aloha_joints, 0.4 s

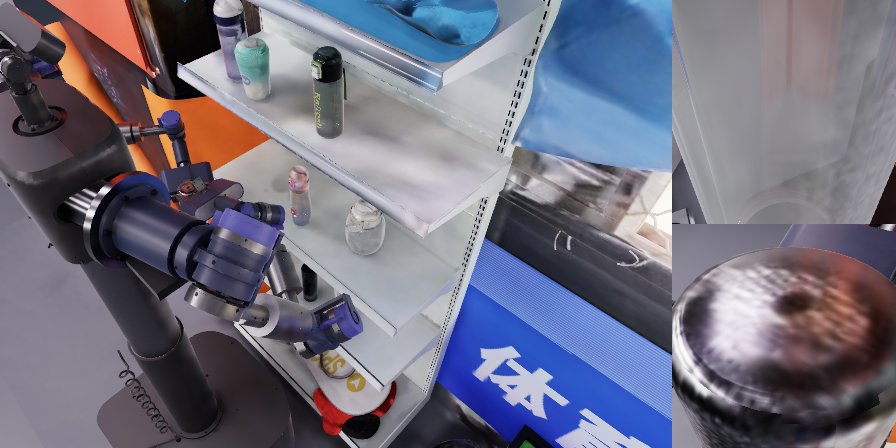R joints 122 -80 -138 -93 69 44 -38, 238 153 582, -4 93 -36, 100 5 0, 64. L joints 82 74 -72 -88 -91 84 88, 238 157 478, -41 -86 -30, -90 43 1, 60. Camera -194 -886 1601, 47 47 -75, 71 -71 0
[1.439, 1.294, -1.255, -1.532, -1.593, 1.458, 1.544, 0.66, 2.132, -1.388, -2.404, -1.622, 1.197, 0.771, -0.664, 0.72]

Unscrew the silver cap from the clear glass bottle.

[1.292, 1.300, -1.183, -1.393, -1.634, 1.599, 1.606, 0.21, 2.263, -1.372, -2.456, -1.508, 1.513, 0.846, -0.894, 0.27]
